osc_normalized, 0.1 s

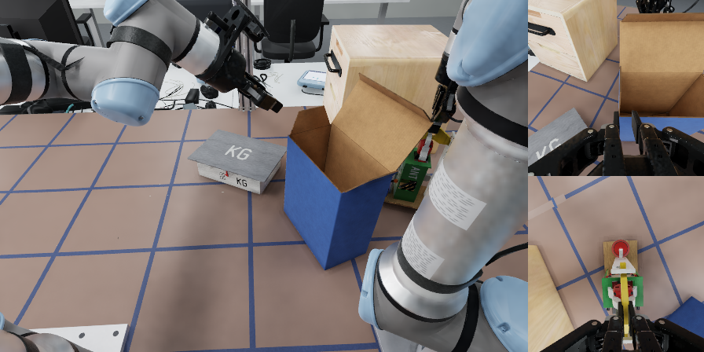R 448 -454 246, 0 0 -100, -92 40 0, 8. L 403 -62 345, 30 -67 -68, -92 -39 -3, 20. Camera -168 -14 644, 76 -4 -65, -5 -100 -1

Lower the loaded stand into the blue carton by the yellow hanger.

[0.002, -0.002, 0.029, 0.000, 0.000, 0.010, 1.00, 0.000, 0.000, 0.000, 0.000, 0.000, 0.000, 0.54]
